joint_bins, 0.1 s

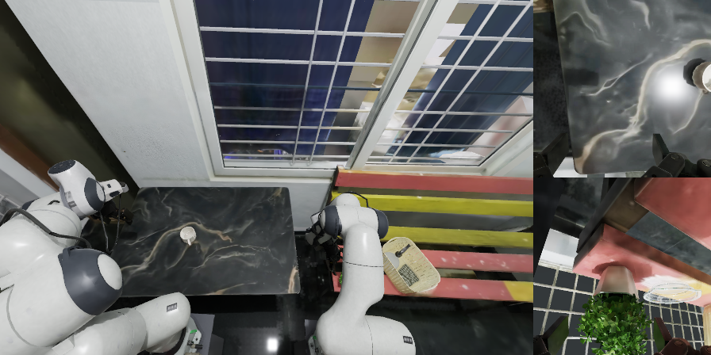R joints -2 64 -3 -105 -32 117 -11, 337 -461 -175, -67 -46 -58, 57 -82 -1, 88. L joints 26 -14 12 -139 4 125 34, 357 588 246, 0 -1 -100, 1 -100 1, 87. Camera -47 -20 1081, 64 0 -77, 4 -100 3

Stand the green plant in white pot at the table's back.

128 130 126 127 128 132 128 254 128 128 128 128 128 128 128 255
